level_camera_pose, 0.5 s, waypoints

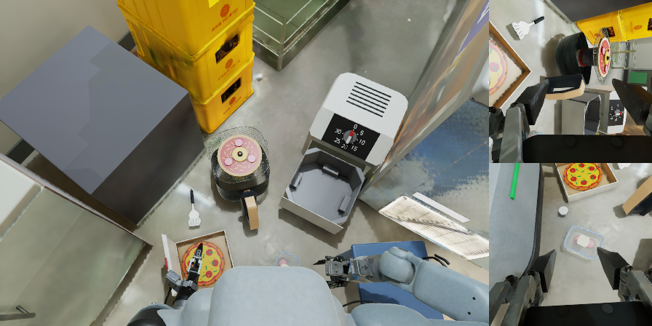R 231 1190 77, -60 80 0, 0 0 100, 54. L -157 1143 141, 12 50 86, 21 -85 47, 78. Camera 1449, -1 93 37, 100 1 0
R558798269440580500500500600054 L461786285512550586521415547078

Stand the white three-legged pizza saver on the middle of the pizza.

R544808269438578493489500599055 L455786269510550586523415547080
